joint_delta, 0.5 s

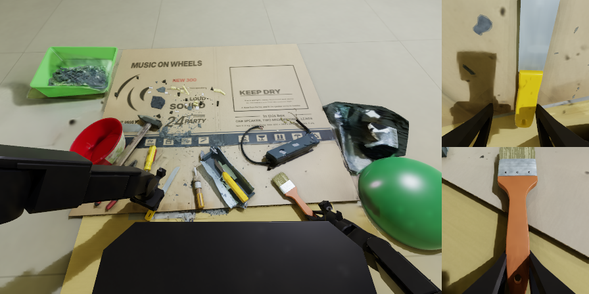R joints 12 28 15 -61 -7 23 -4, 359 -295 19, 59 37 -72, 54 -84 1, 22. L joints 43 -33 -111 63 88 18 -44, 397 287 28, -21 11 -97, -39 -92 -2, 50. Torso joints 327. Base. Camera 218 25 757, 50 0 -86, 0 -100 -1

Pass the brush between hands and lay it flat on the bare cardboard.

R499492500500500498500489 L500506505500504500501501 B500500500
